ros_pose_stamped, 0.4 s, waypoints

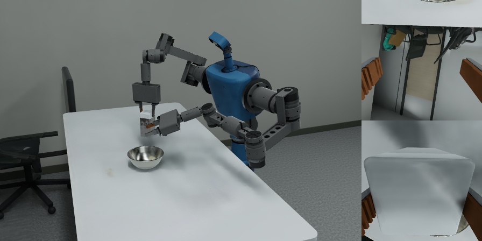R 471 -168 195, -1 0 -100, -64 77 1, 59. L 544 6 178, 80 -47 -38, 46 88 -14, 68. Base. Head -14 45. Camera 1197 1521 826, -45 -83 -34, -88 48 0
right_pose: {position: {x: 0.4707, y: -0.1681, z: 0.1952}, orientation: {x: 0.340, y: -0.940, z: -0.003, w: 0.002}}
right_gripper: {position: 0.0590}
left_pose: {position: {x: 0.5441, y: 0.0056, z: 0.1782}, orientation: {x: 0.160, y: 0.815, z: -0.188, w: 0.525}}
left_gripper: {position: 0.0680}
base: {forward: 0.0000, left: 0.0000, turn_left: 0.000}
head: {pan: -0.243, tilt: 0.785}

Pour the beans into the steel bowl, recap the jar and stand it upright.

right_pose: {position: {x: 0.4706, y: -0.1682, z: 0.1952}, orientation: {x: 0.341, y: -0.940, z: -0.003, w: 0.002}}
right_gripper: {position: 0.0176}
left_pose: {position: {x: 0.4564, y: -0.0851, z: 0.1551}, orientation: {x: 0.305, y: 0.757, z: -0.231, w: 0.530}}
head: {pan: -0.242, tilt: 0.785}
